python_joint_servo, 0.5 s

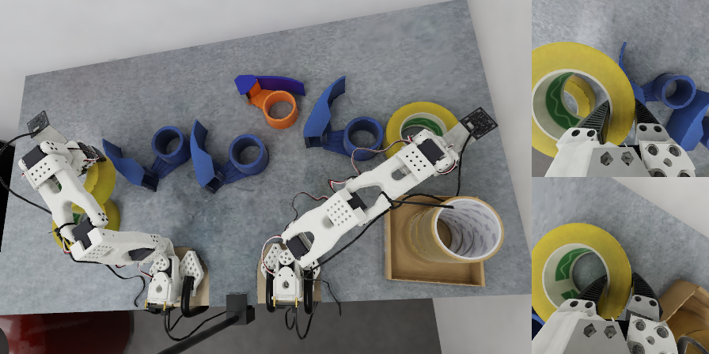R joints 55 51 -48 62 -88, 167 -407 46, 25 -35 -90, -86 -50 -4, 26. L joints -39 3 -13 86 -88, 196 240 130, 23 11 -97, 54 -84 3, 25. Camera -19 -200 700, 26 18 -95, -4 -98 -19
right.servo_j([0.968, 0.892, -0.834, 1.086, -1.538])
right.gripper.move(0.026)
left.servo_j([-0.678, 0.051, -0.219, 1.494, -1.529])
left.gripper.move(0.025)

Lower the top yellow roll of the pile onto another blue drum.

right.servo_j([0.972, 0.670, -0.904, 1.242, -1.538])
right.gripper.move(0.000)
left.servo_j([-0.192, 0.165, -0.444, 1.564, -1.548])
left.gripper.move(0.000)
